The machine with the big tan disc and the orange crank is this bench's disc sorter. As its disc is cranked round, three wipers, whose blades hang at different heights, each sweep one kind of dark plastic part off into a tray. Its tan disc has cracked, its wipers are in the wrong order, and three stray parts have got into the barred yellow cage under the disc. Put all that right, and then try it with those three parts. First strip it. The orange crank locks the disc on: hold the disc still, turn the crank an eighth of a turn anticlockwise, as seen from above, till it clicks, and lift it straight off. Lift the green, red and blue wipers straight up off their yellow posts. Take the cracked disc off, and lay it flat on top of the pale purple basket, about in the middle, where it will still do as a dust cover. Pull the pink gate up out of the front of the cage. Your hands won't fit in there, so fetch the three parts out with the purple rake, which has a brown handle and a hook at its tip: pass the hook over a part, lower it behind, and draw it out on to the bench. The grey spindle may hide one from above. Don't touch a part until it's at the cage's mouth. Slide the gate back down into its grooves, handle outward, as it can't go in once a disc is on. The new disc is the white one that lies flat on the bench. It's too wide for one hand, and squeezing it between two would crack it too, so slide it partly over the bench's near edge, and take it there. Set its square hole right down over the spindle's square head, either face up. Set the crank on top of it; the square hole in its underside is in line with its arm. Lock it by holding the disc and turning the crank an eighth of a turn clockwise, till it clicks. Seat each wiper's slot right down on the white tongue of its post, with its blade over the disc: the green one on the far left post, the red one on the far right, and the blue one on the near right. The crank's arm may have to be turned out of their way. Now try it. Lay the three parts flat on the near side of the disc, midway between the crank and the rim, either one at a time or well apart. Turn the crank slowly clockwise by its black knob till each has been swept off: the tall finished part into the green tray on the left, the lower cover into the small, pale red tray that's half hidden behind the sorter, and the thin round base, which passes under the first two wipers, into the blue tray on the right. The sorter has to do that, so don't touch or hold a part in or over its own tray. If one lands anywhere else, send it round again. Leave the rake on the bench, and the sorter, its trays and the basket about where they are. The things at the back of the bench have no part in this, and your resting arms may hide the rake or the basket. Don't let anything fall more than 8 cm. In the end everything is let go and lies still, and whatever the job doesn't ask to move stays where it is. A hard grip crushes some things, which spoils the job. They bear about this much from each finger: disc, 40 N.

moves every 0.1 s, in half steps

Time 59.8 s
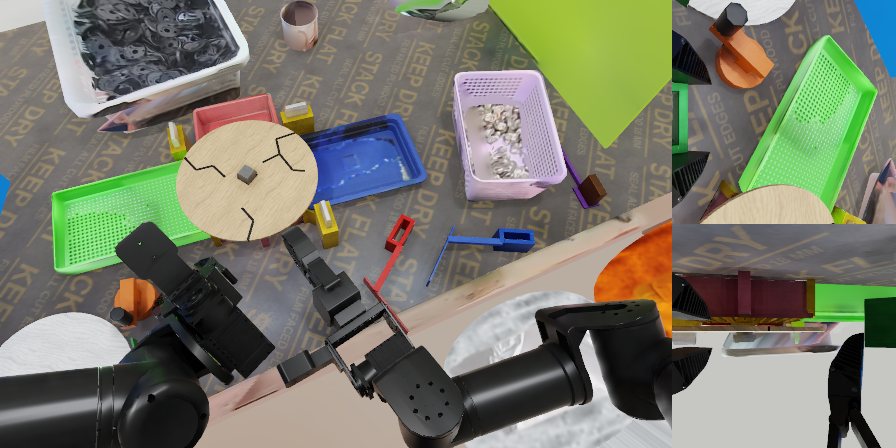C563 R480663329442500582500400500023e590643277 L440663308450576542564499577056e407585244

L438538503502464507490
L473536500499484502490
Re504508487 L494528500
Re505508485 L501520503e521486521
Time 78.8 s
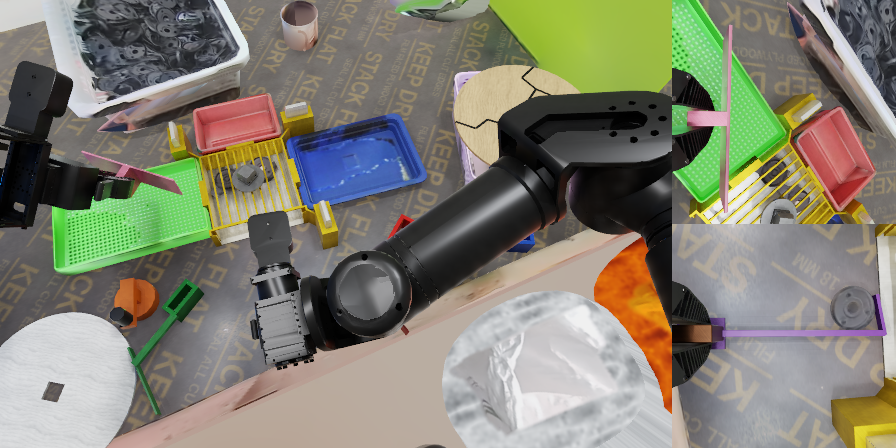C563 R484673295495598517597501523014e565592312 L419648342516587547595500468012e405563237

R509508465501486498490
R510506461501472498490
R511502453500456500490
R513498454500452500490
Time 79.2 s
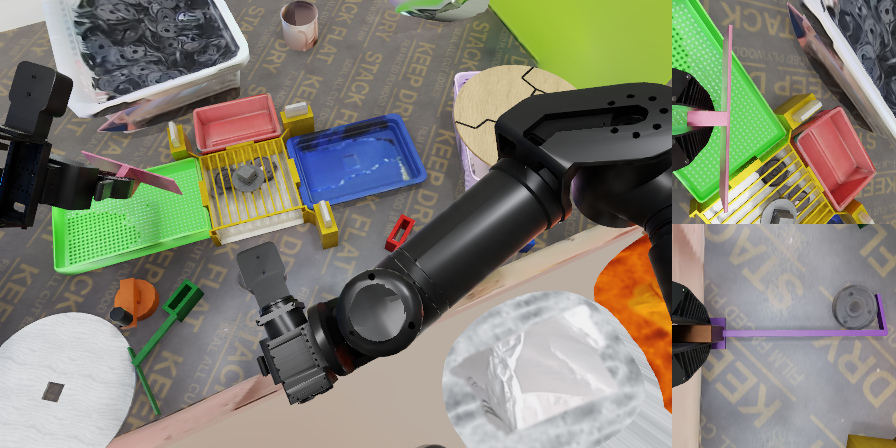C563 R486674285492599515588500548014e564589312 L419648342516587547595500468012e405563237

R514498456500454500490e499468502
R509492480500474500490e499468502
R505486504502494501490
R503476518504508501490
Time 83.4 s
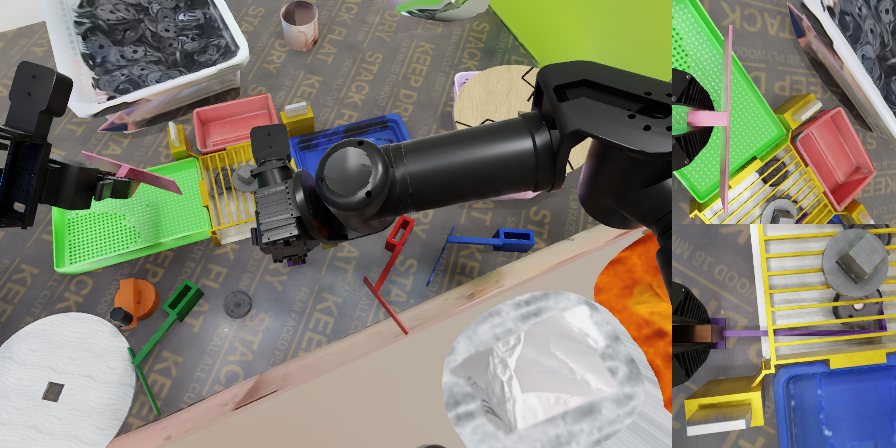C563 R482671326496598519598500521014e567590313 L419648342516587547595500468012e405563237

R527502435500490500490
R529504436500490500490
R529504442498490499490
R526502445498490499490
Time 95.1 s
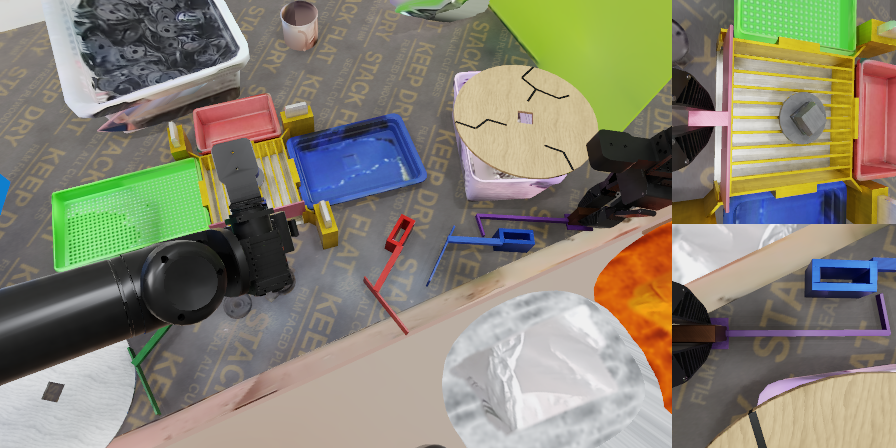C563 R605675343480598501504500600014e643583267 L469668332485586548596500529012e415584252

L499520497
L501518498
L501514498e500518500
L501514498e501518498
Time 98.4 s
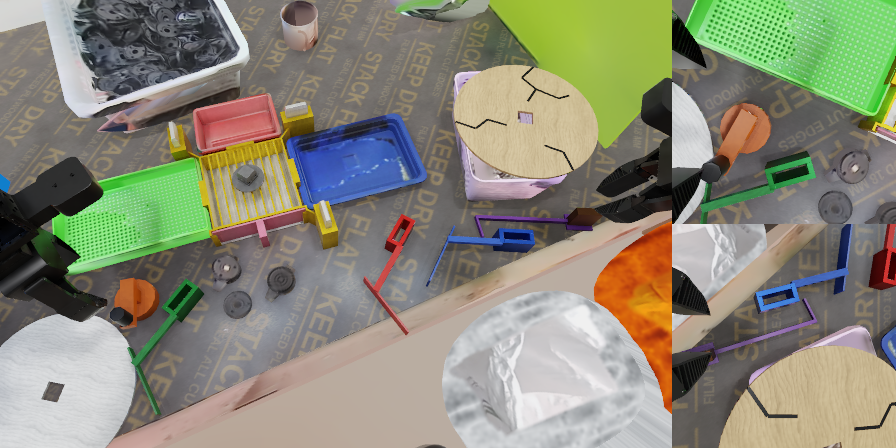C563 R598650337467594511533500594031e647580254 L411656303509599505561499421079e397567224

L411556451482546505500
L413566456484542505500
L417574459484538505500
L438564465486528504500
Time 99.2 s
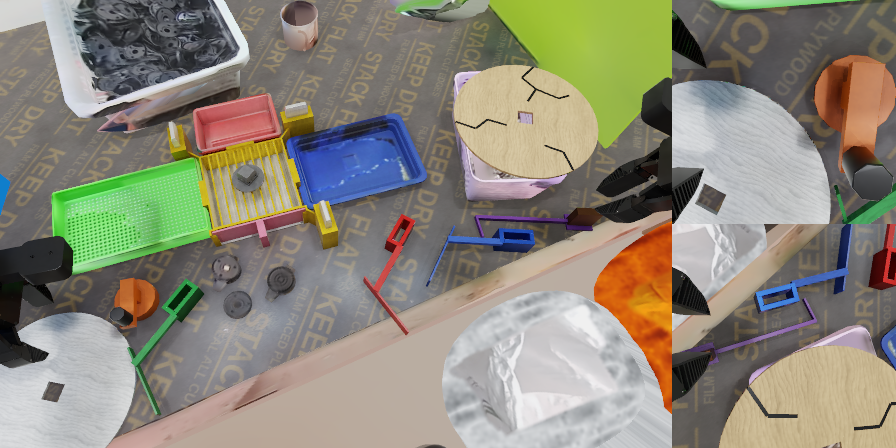C563 R598650337467594511533500594031e647580254 L390674292503599488527488404079e396573223

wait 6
L501522503
L501544503
L505542497
L503528497
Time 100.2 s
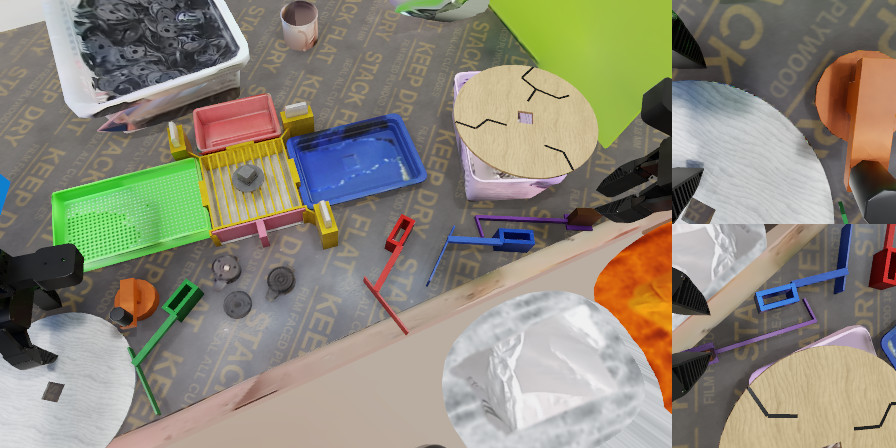C563 R598650337467594511533500594031e647580254 L390680292503599488527488404079e396575224

L504512495
L506504489
L507502483
L504502480
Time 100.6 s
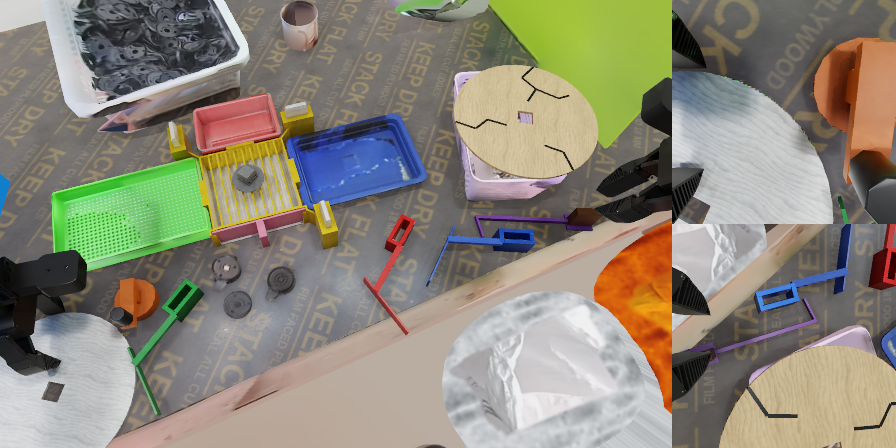C563 R598650337467594511533500594031e647580254 L391681290503599489527488404079e396576223

L505500477
L508500473
L511502472
L511502472
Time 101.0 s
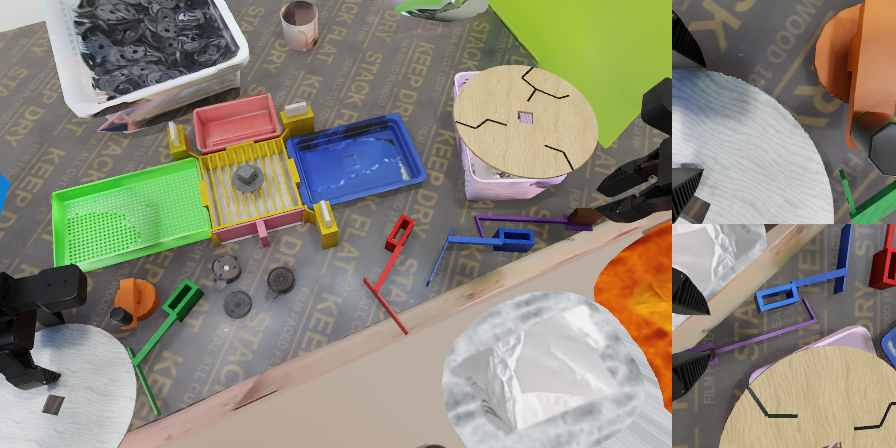C563 R598650337467594511533500594031e647580254 L393681285503599489527488404079e394575218

L511500472500502500500
L509500471
L510500474
L510500476
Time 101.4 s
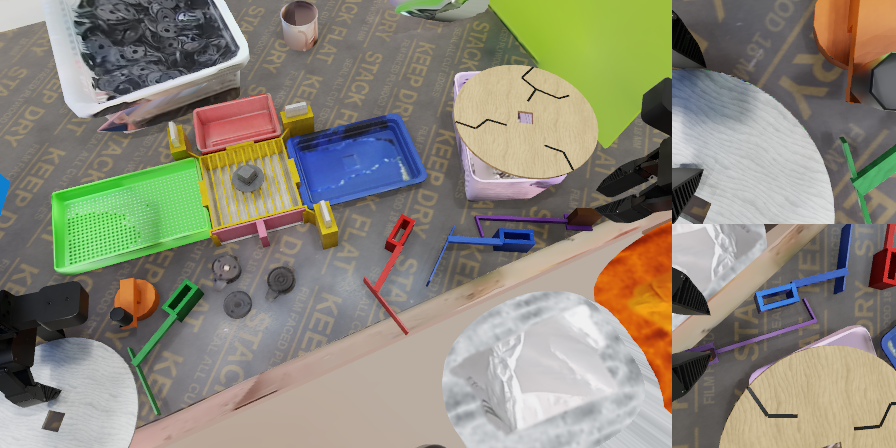C563 R598650337467594511533500594031e647580254 L394681279503599488526488404079e393575213

L510502474500502500500e493512468
L509502471e492512466
L515502471
L514500471
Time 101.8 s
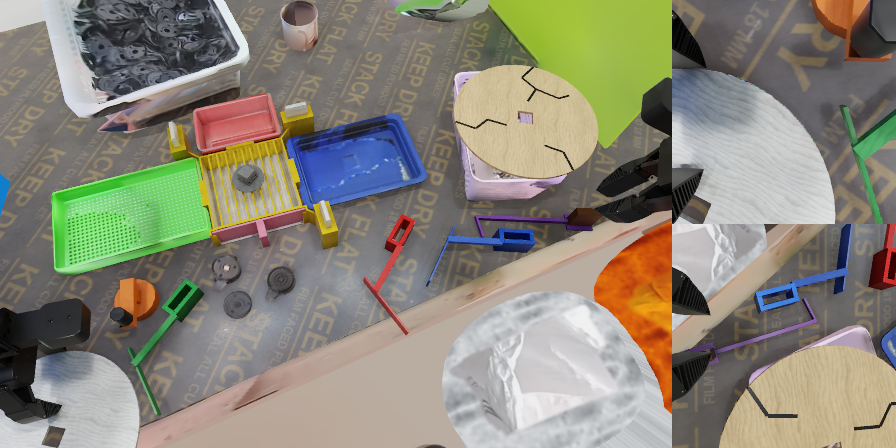C563 R598650337467594511533500594031e647580254 L396681274502599489525488404080e392576208

L506492487
L500484506
L499476510
L501472504
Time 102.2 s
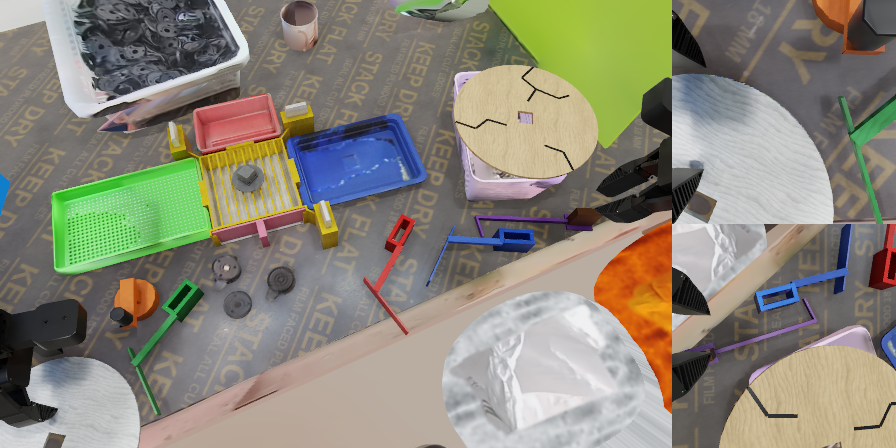C563 R598650337467594511533500594031e647580254 L396678274503599488525487404080e392576206

L503466499
L503464497
L502478501
L502494501
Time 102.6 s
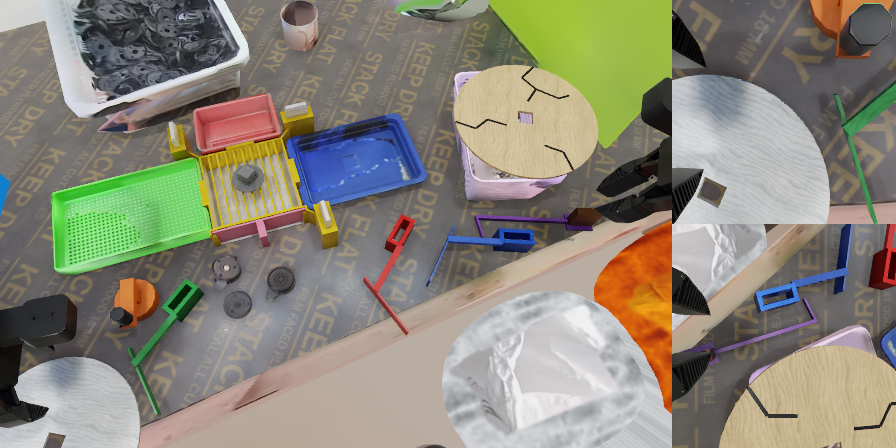C563 R598650337467594511533500594031e647580254 L396673273503599488525488404080e392575203

hold
hold
Le496528486
Le495556475
L504502499e498568474
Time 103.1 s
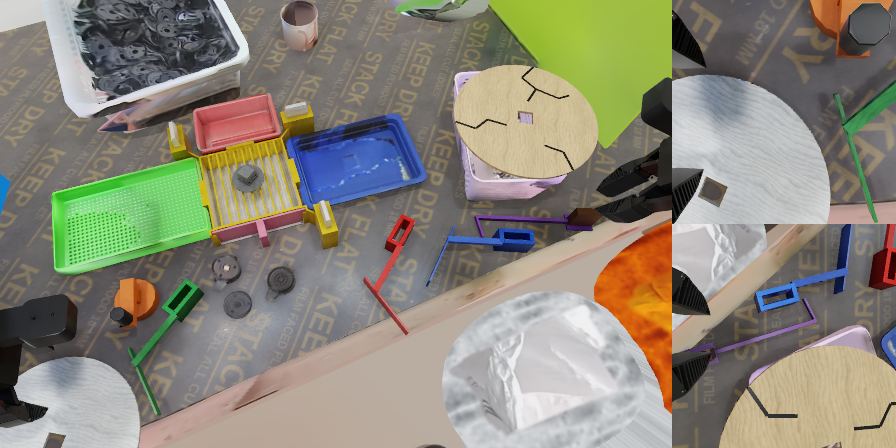C563 R598650337467594511533500594031e647580254 L397673274503599489525488404080e391581201

Le502570475
L490502486e505574470
L478502476494498505500e509582465
L474502475494498505500e514598462
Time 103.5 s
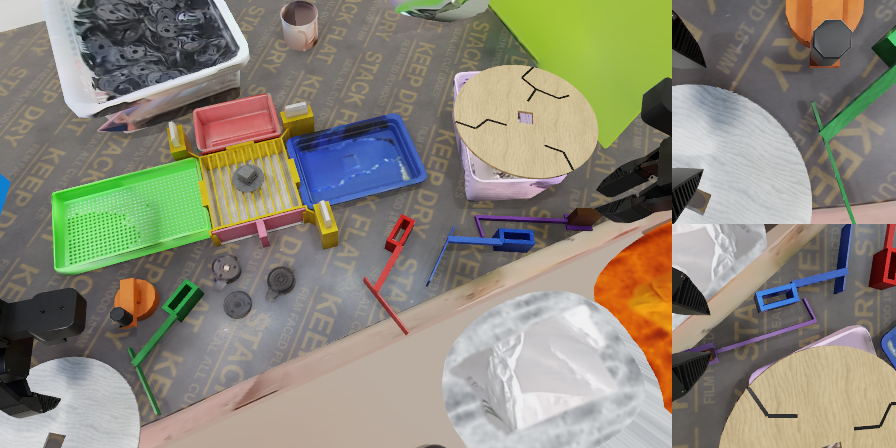C563 R598650337467594511533500594031e647580254 L400673277505599491523490403080e391589200

L471502472494496506500e521614460
L467502471494494506500e528632458
L460502466494492506500e537646455
L456502461494490506500e535632455
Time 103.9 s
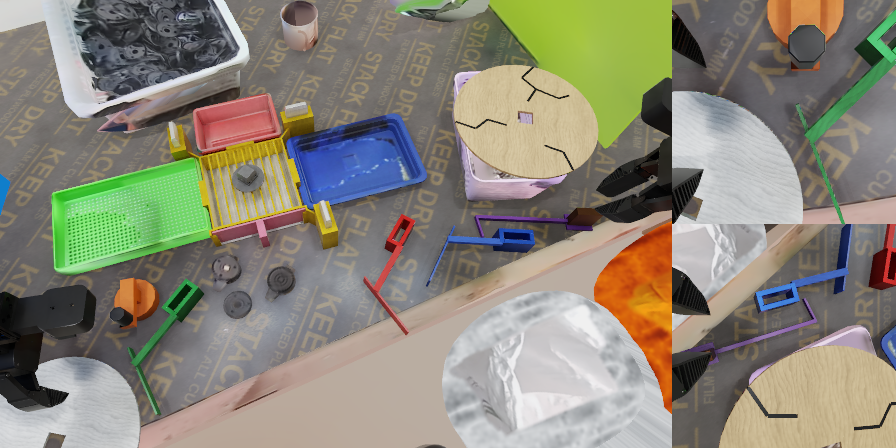C563 R598650337467594511533500594031e647580254 L403672279506599491519490402080e392595200

L451502457493488508500e532618453
L444502451493486508500e530604453
L440504445491484508500e526588452
L437504442491482508500e523572453
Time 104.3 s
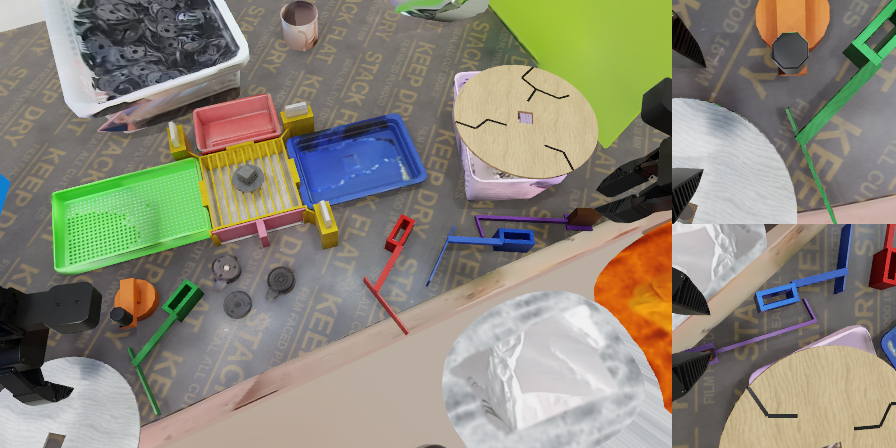C563 R598650337467594511533500594031e647580254 L404672280506599492517491402080e394603200

L437504442491482510500e519554454
L438504443491482510500e513538458
L443502448491484510500
L449500455491488510500
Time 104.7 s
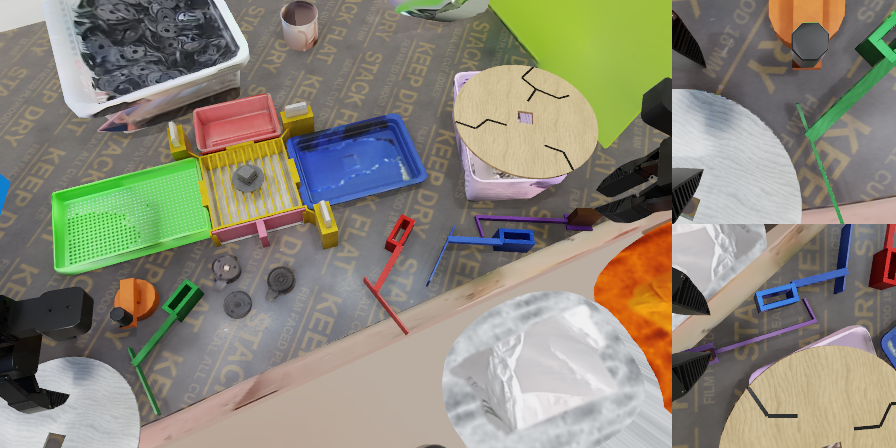C563 R598650337467594511533500594031e647580254 L403673278507599492520491403080e396609197

L450498459492490512500
L450498459490490512500
L449496461492490512500
L449494461493490510500
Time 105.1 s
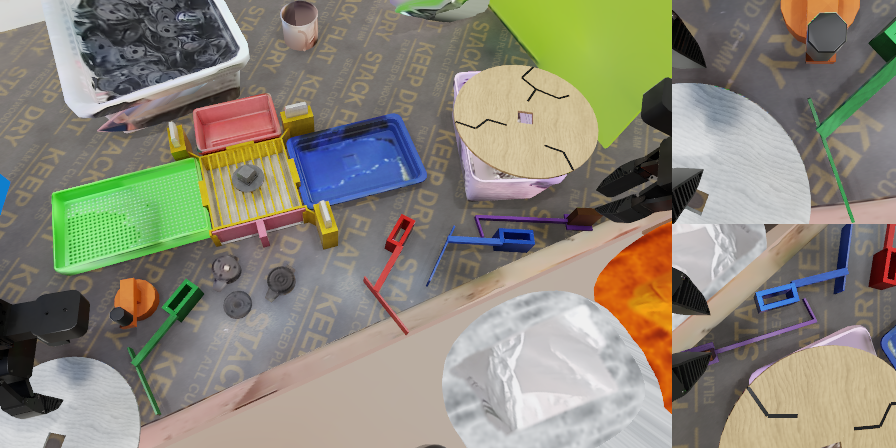C563 R598650337467594511533500594031e647580254 L400673276505599490522489403080e396609196

L466496475496494507500
L480498485497496503500
L487498489
L492498493
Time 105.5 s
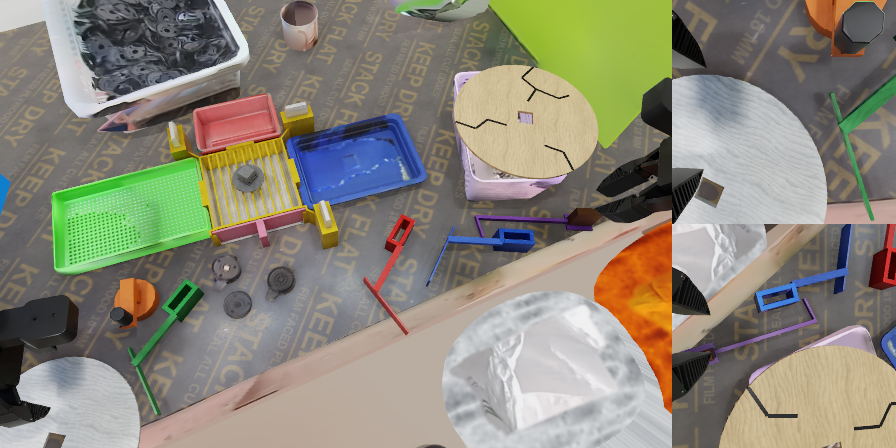C563 R598650337467594511533500594031e647580254 L397673274503599489524488404080e396609194

L495500496
hold
hold
hold
L501476504504496501460
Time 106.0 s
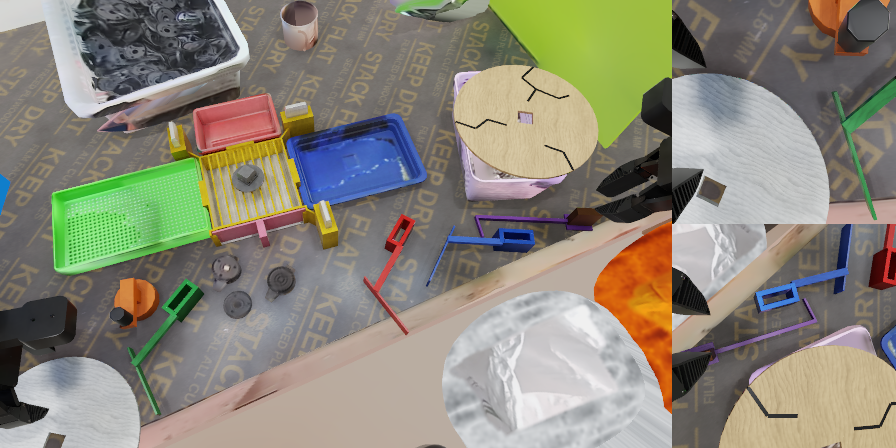C563 R598650337467594511533500594031e647580254 L396672273503599489525488404077e396609194

L502452507508490502460
L508448521522478503460
L513454531534466505468e490460472
L516468528536462505481e493464470
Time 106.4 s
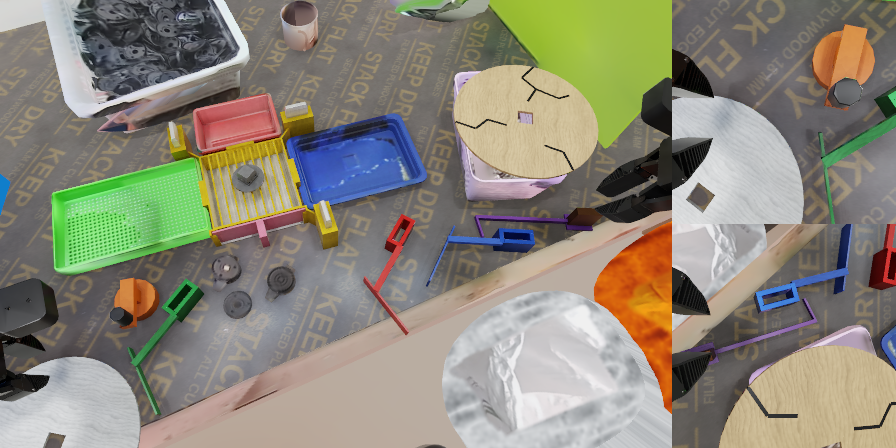C563 R598650337467594511533500594031e647580254 L397663278501600508545507411030e395604189

L517478526534464506490
L522484515536468507500
L523486505539472510500
L524496466533490515500
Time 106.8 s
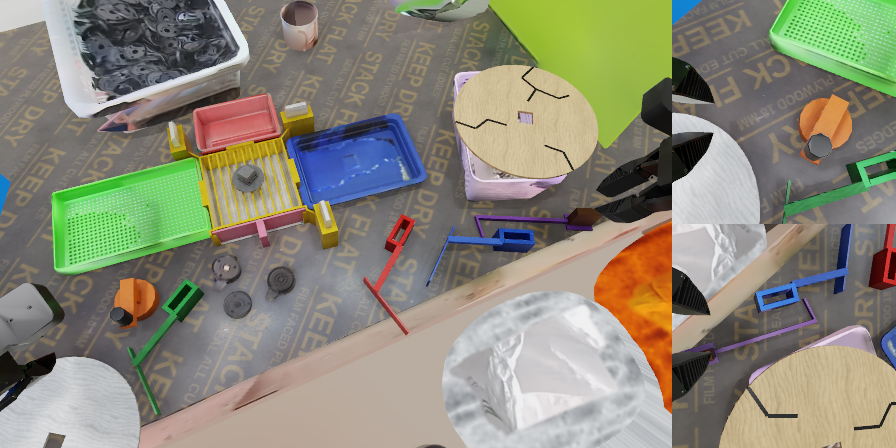C563 R598650337467594511533500594031e647580254 L400659282489593534562533429025e396603181

L528508433527506521500
L525518395530520532500e599544309
L530526359531528541500e673544245
L519530321535528549500e746500207
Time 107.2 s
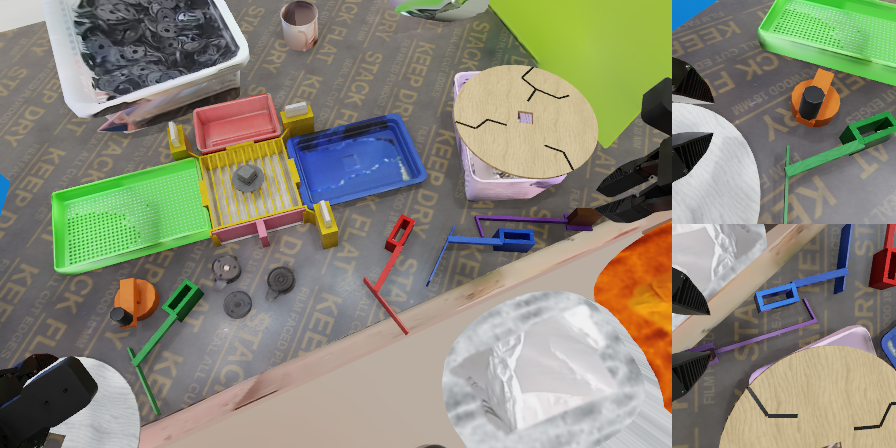C563 R598650337467594511533500594031e647580254 L406661274483582554548555432024e410608159

L511530294534526557500e794426216
L510530291536518558500e799372272
L523532308539512550500e762356355
L533536343542504534500e693390429
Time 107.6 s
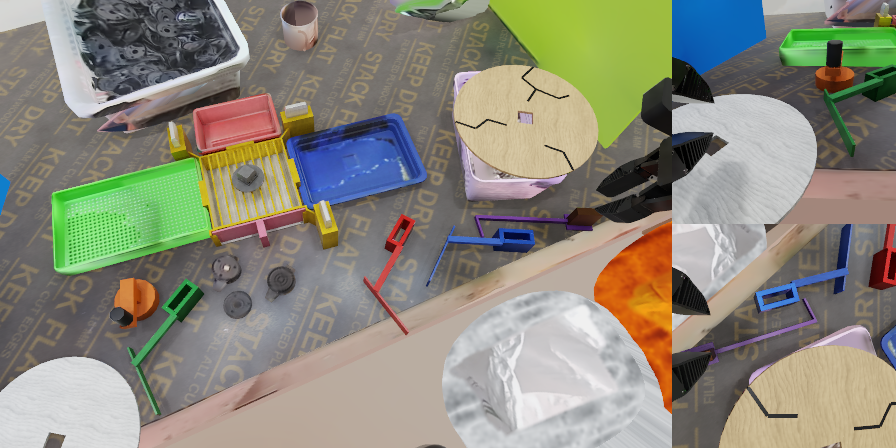C563 R598650337467594511533500594031e647580254 L407663250468557575521582447024e449598125

L539534378547498523500e626440473
L537532403549494518500e578484493
L532532418548494515500
L525542434543494511500
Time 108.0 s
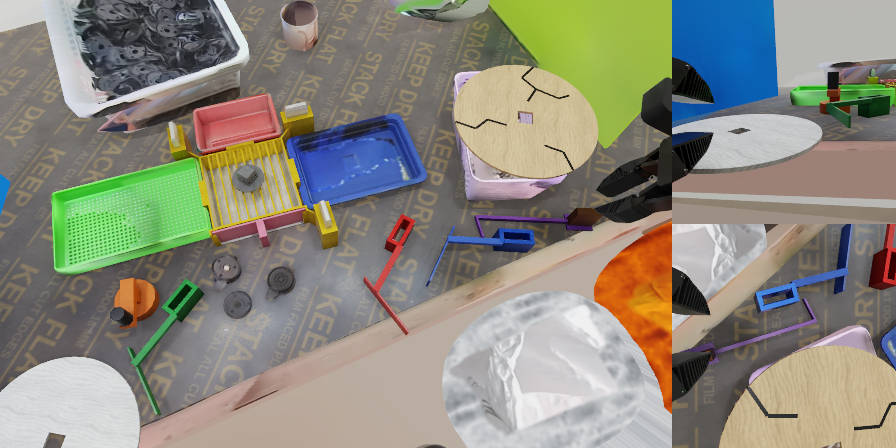C563 R598650337467594511533500594031e647580254 L414667228459516590504599484024e467595123

L518548449540494513500
L510556476525496508500e476564516
L501562498508498501500e460550514
L502532507
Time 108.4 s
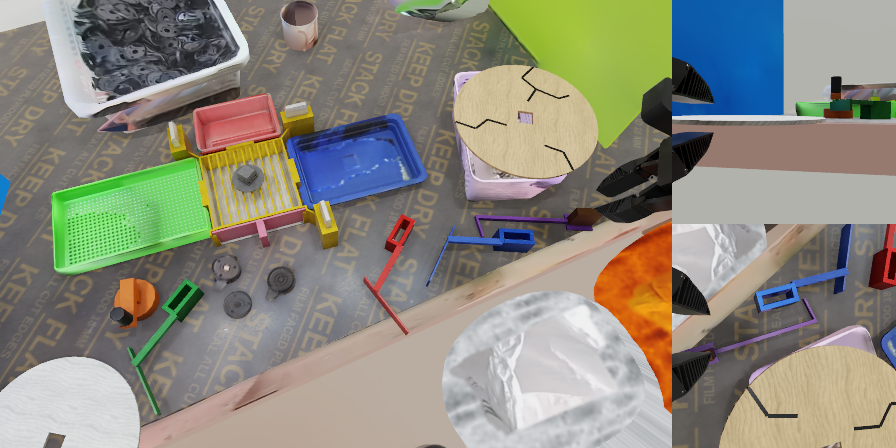C563 R598650337467594511533500594031e647580254 L415677223457501590499600499024e465606125

L501510503
hold
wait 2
L496498511
L491500520
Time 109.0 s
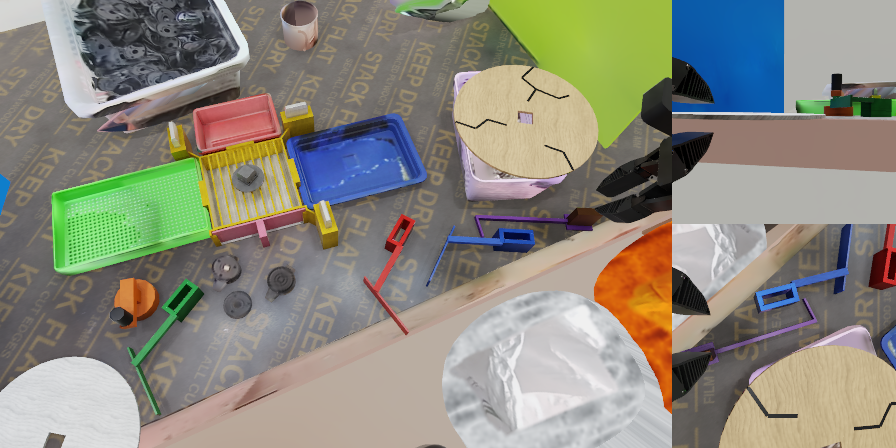C563 R598650337467594511533500594031e647580254 L415678224457501590499600499024e464607126

L491500522
L491498520503502499500e480508504
L490498526e475510505
L488498532
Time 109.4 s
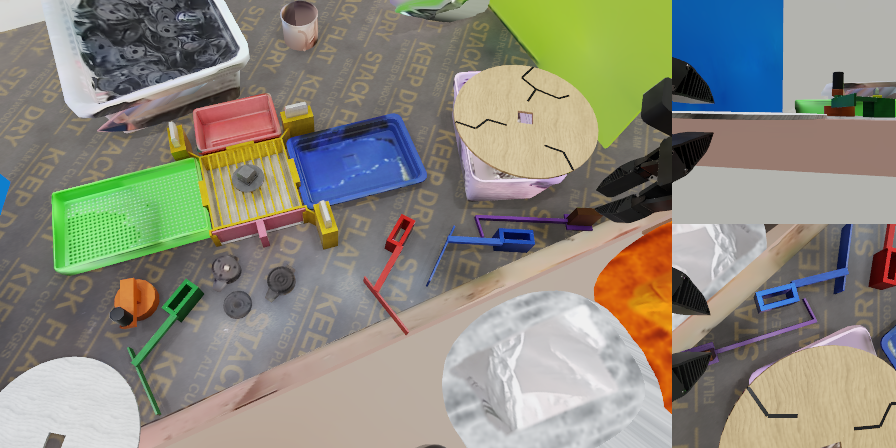C563 R598650337467594511533500594031e647580254 L412679229457501590500600499024e461610127

L489496534
L488496532
L494496519502500501475
L499496508502500501475
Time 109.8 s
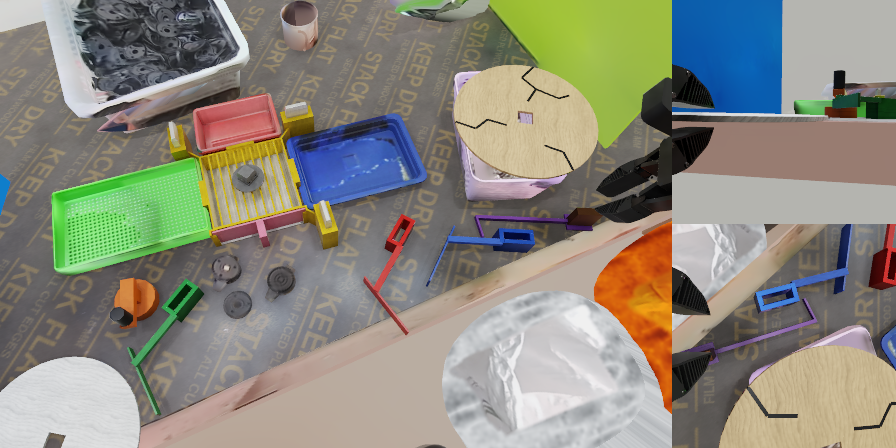C563 R598650337467594511533500594031e647580254 L410678233457500590500600500010e460612128

L501498503500500500484
L501498503500500500495
L501498503500500500495
L499500502500500500495
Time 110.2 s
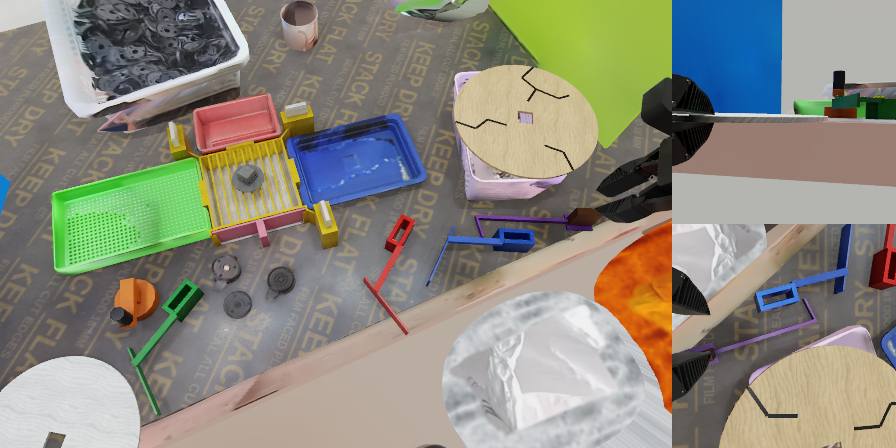C563 R598650337467594511533500594031e647580254 L410678234457500590500600500005e460611128

L500500500
L500474500
L500450500
L498420499
L499404497
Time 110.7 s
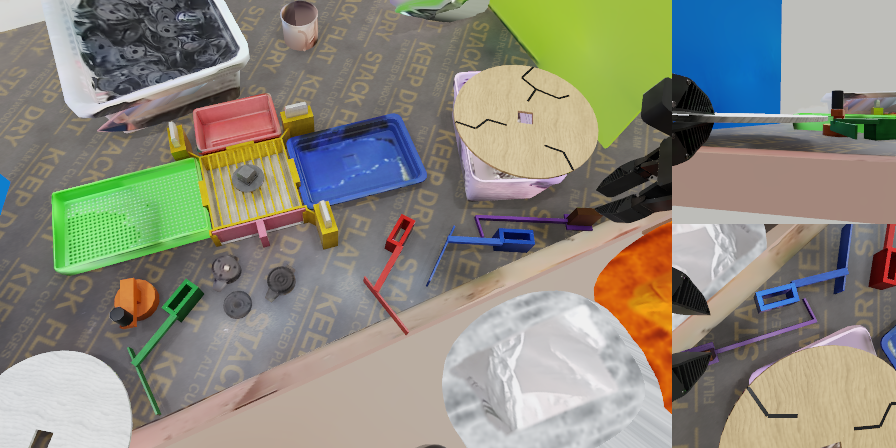C563 R598650337467594511533500594031e647580254 L411669234457500591500600500005e461606126

L507404513
L514412528500504500495
L534442565502508501495e485494500
L548474593502512501495
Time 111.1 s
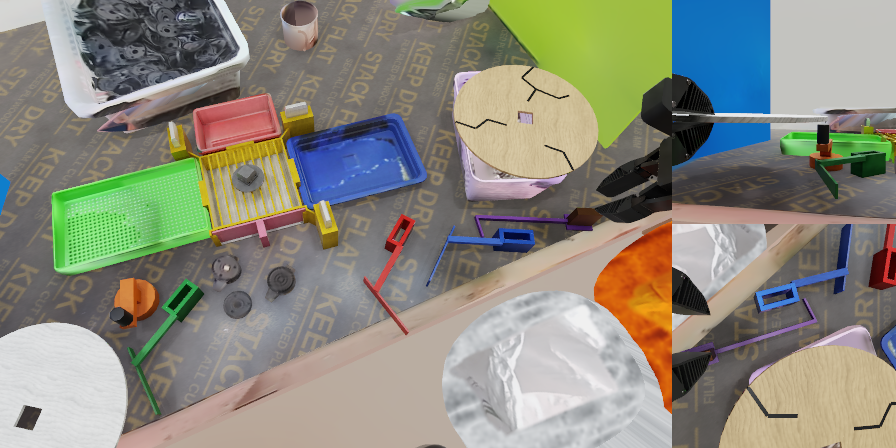C563 R598650337467594511533500594031e647580254 L416654243461501592500600498005e461599124

L560488614504514499495
L559490617504514501495
L561488620504514499495
L561488620504514499495
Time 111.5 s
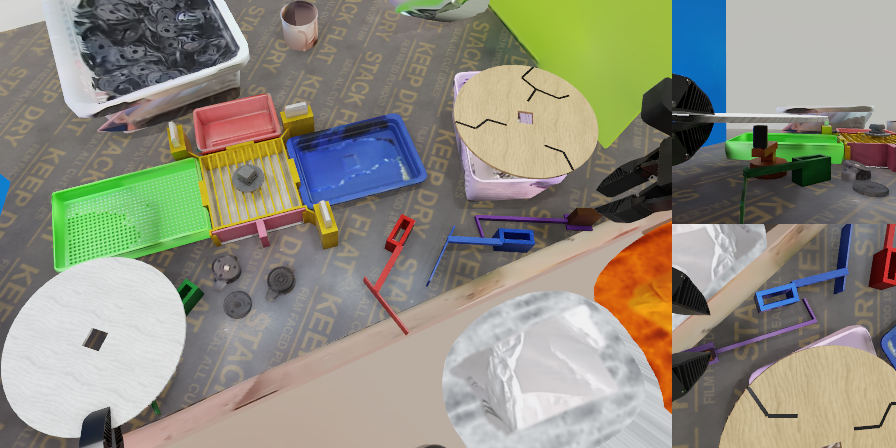C563 R598650337467594511533500594031e647580254 L428653267470502595500600498005e457617131

L562488621504514499495
L561492620504514499495
L559492619504514499495
L559492619504514499495
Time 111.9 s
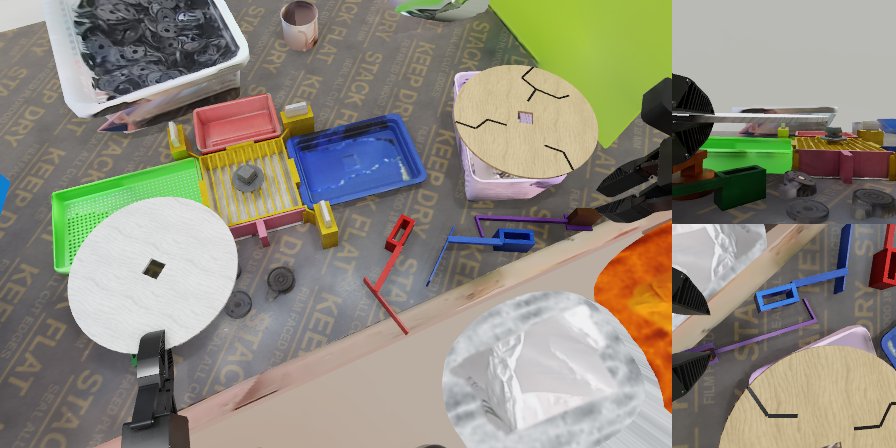C563 R598650337467594511533500594031e647580254 L441653291480501598500600499005e455636146

L561490620504514499495
L561490620502514501495
L561490620502516501495e483560612
L561492620504516501495e480550617
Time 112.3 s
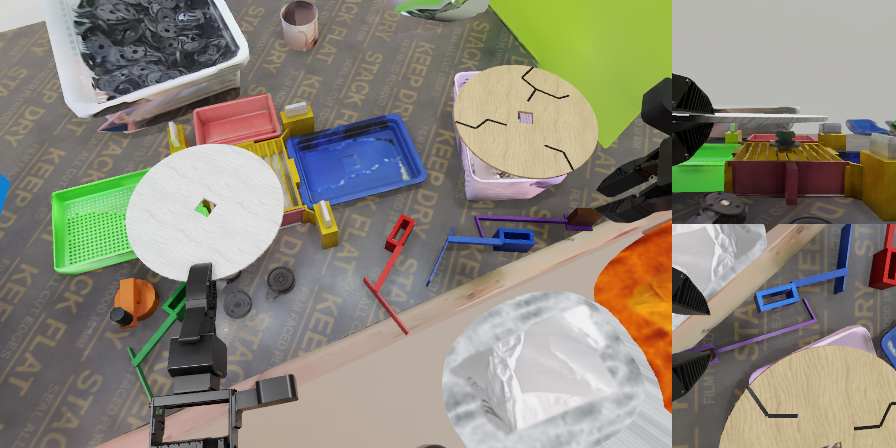C563 R598650337467594511533500594031e647580254 L452653312489501599500600499005e454649165

L555494610502512501495
L552494600502512501495
L534508565502508501495e485512569
L514526536e477502539
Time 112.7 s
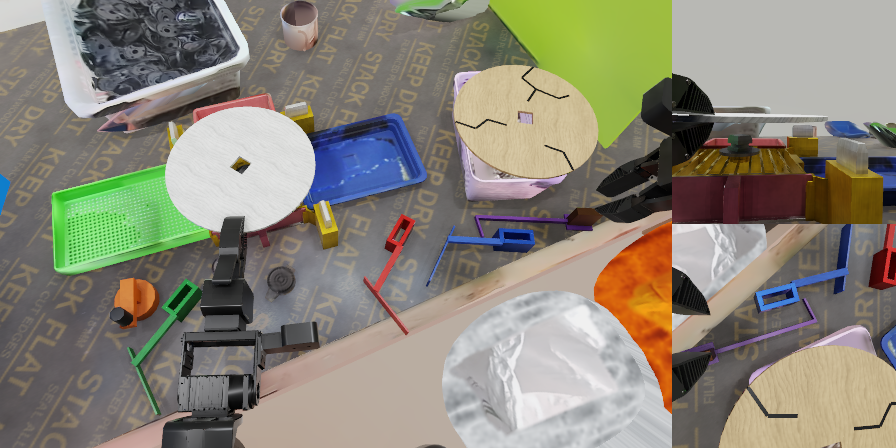C563 R598650337467594511533500594031e647580254 L462654332496500600500600500005e453655184

L507522513
L503506503
hold
hold
L497504503503502499495
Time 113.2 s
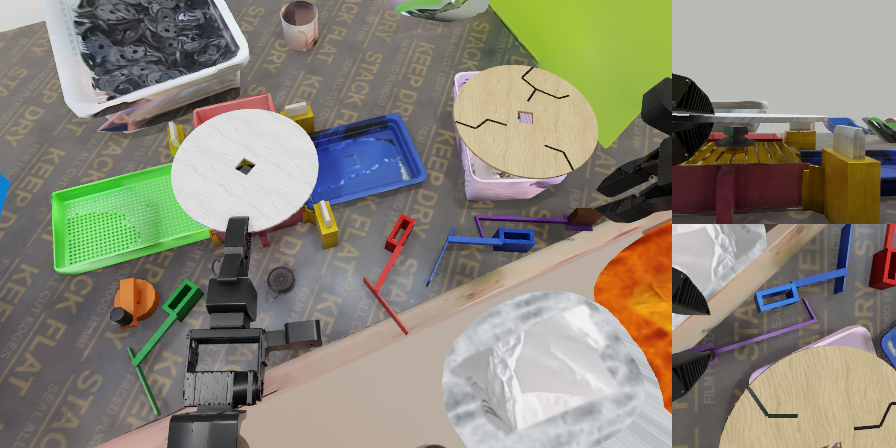C563 R598650337467594511533500594031e647580254 L462656333497500600500600500005e451655186

L494510505
L493510502
L494508500
L496510501e482496505
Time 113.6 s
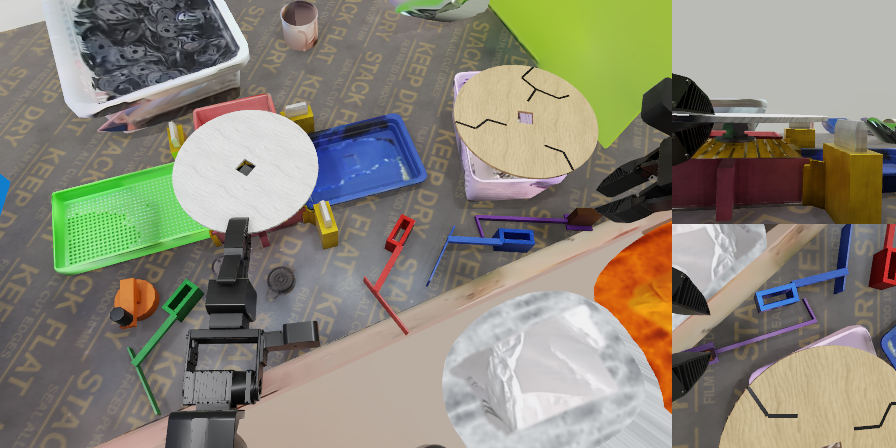C563 R598650337467594511533500594031e647580254 L462658333498499600500600501005e451655186

L497510501e480496504
L502510501499500502514
L502512501500500500505
L500510500
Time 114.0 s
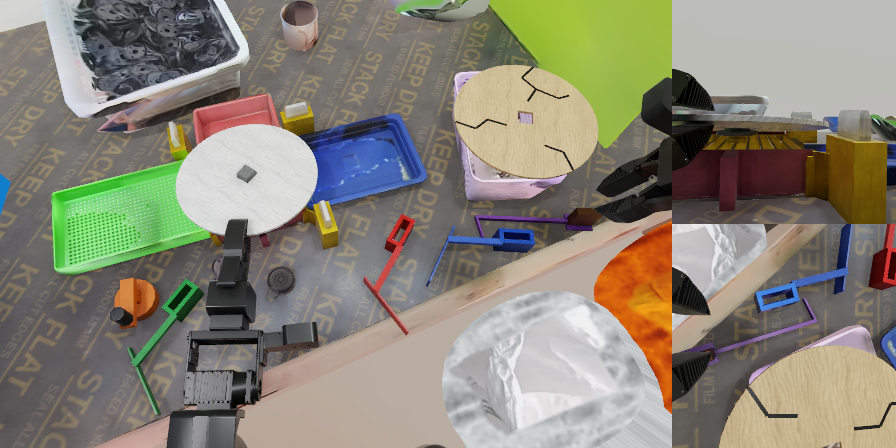C563 R598650337467594511533500594031e647580254 L461660333497499600500600501011e448655187

L500512500
L502514501
L502514501
L502512501e488498505
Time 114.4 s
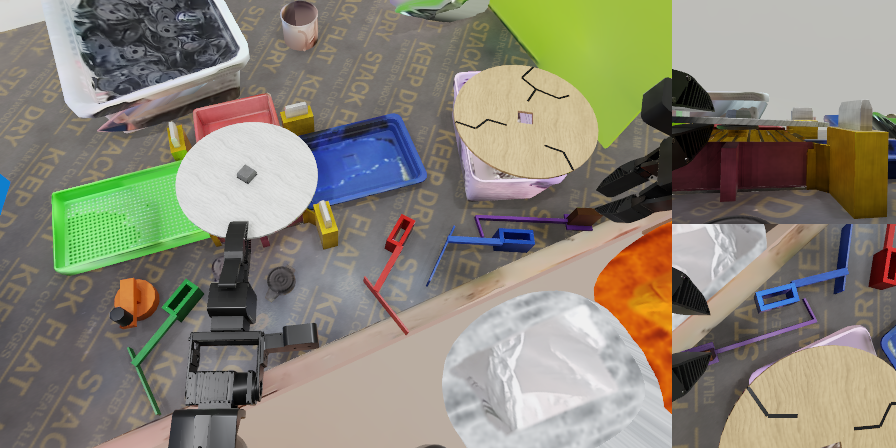C563 R598650337467594511533500594031e647580254 L461662333497499600500600501010e448655187

L502516501e486498504
L502514501
L503508499
hold
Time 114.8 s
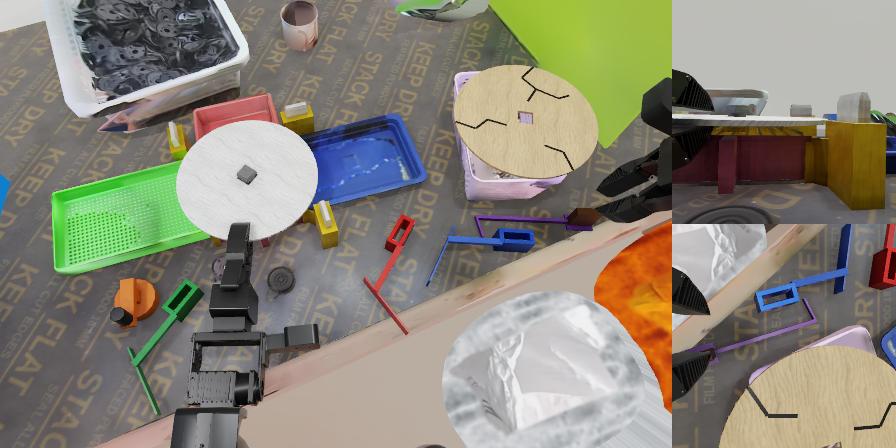C563 R598650337467594511533500594031e647580253 L462663333497499600500600501010e447654188

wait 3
R475496498511498499491 L500502500498500499504
R451494497519494500491
R413490491530488499493 L499500477
R392486491540486498500 L500498454
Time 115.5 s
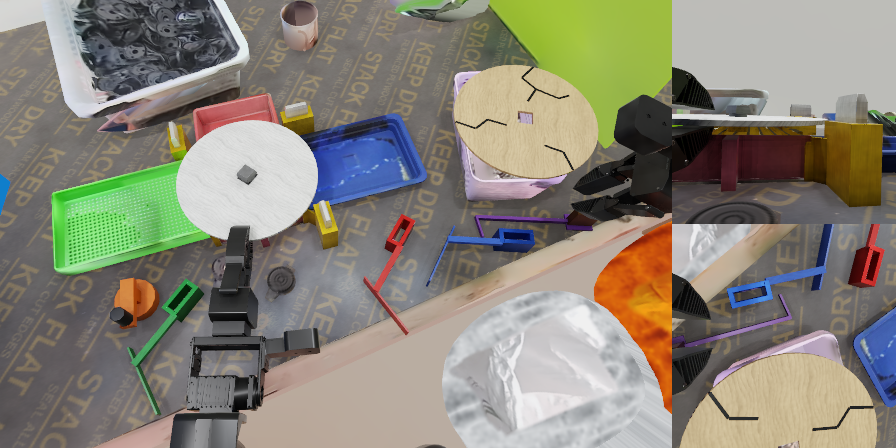C563 R589649338468592524530486594024e648580252 L462663332497500600500600500013e447654186

R375484483542484499500 L499488449
R375486483542484499500 L499472456
R371486482544482499500e490494543 L493452470496502501540
R374486481544482499500e481492565 L486440483489506501540
